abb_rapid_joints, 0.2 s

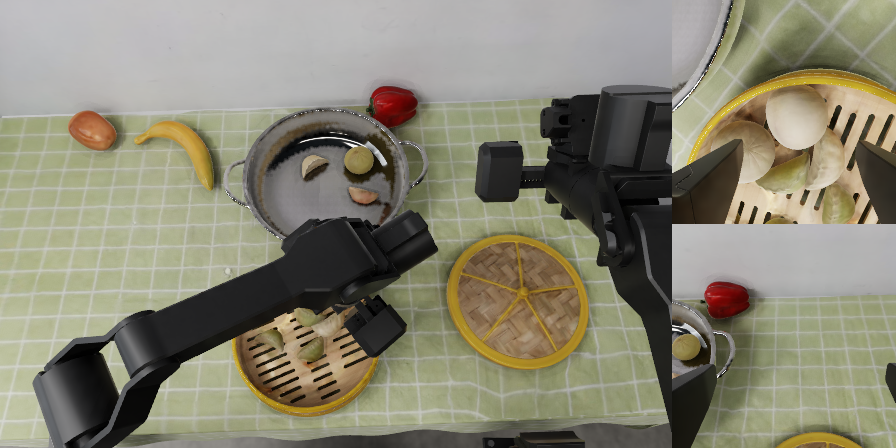R joints 1 70 73 -44 0 0, 354 -296 289, 76 0 -65, 0 -100 0, 86. L joints -60 119 104 -68 -12 -8, 243 -54 112, 24 1 -97, -76 -62 -19, 58. Camera 26 -47 806, 42 0 -91, -2 -100 -1
T_ROB_R: MoveAbsJ [0.5,70.0,73.1,-43.5,0.4,0.1], vmax, fine, tool0;
T_ROB_R: g_MoveTo 86.0;
T_ROB_L: MoveAbsJ [-60.1,119.0,103.7,-68.1,-11.9,-7.6], vmax, fine, tool0;
T_ROB_L: g_MoveTo 58.1;

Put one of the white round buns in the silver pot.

T_ROB_L: MoveAbsJ [-60.6,118.7,103.0,-68.1,-12.1,-8.3], vmax, fine, tool0;
T_ROB_L: g_MoveTo 58.8;
